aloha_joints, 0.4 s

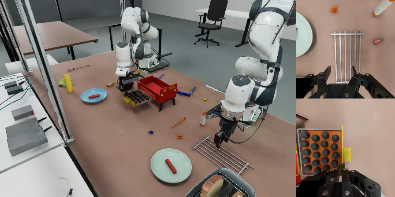R joints 31 41 14 -82 -12 123 -38, 551 -49 117, 2 -1 -100, 100 -5 2, 3. L joints 1 -1 13 -147 0 148 103, 434 632 116, 1 0 -100, -100 -1 -1, 60. Camera 1126 908 806, -53 -65 -55, -78 63 0
[0.009, -0.009, 0.229, -2.570, -0.006, 2.581, 1.804, 0.71, 0.534, 0.723, 0.241, -1.424, -0.218, 2.146, -0.672, 0.04]

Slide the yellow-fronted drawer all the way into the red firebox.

[0.009, -0.009, 0.229, -2.570, -0.006, 2.581, 1.804, 0.71, 0.522, 0.702, 0.260, -1.463, -0.198, 2.150, -0.670, 0.00]
